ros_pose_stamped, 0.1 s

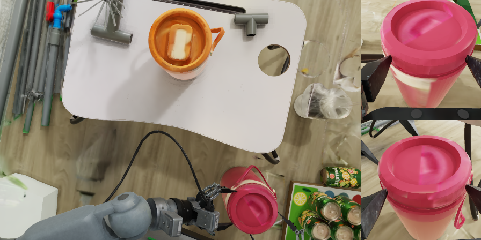R 204 -203 248, 45 74 -50, 85 -52 0, 94. L 216 -112 246, 21 -83 -52, -97 -25 0, 87. Camera 438 77 1114, -6 3 -100, 34 -94 -5
right_pose: {position: {x: 0.2038, y: -0.2035, z: 0.2482}, orientation: {x: -0.757, y: -0.422, z: -0.434, w: 0.245}}
right_gripper: {position: 0.0941}
left_pose: {position: {x: 0.2164, y: -0.1117, z: 0.2461}, orientation: {x: 0.689, y: -0.536, z: 0.386, w: 0.300}}
left_gripper: {position: 0.0869}

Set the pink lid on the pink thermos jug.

right_pose: {position: {x: 0.1992, y: -0.1968, z: 0.2442}, orientation: {x: -0.754, y: -0.423, z: -0.434, w: 0.253}}
right_gripper: {position: 0.0832}
left_pose: {position: {x: 0.2115, y: -0.1158, z: 0.2430}, orientation: {x: 0.687, y: -0.535, z: 0.386, w: 0.305}}
left_gripper: {position: 0.0842}
